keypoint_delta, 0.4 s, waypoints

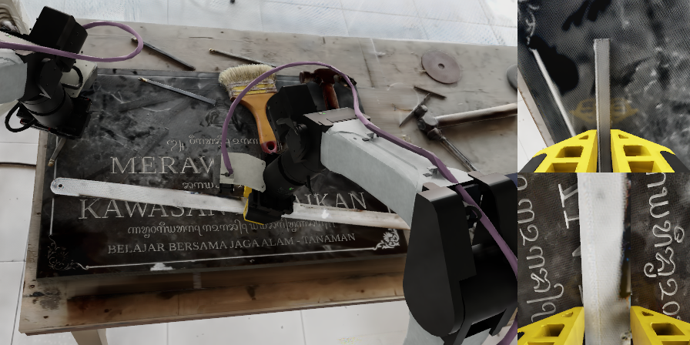R 138 688 355, -31 95 1, 1 0 100, 29. L -174 688 465, 7 95 31, 98 0 -20, 9. Camera 719, 19 84 51, 98 -22 0

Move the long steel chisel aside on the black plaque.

R500479500504501528504501469 L498502498491502497508502493
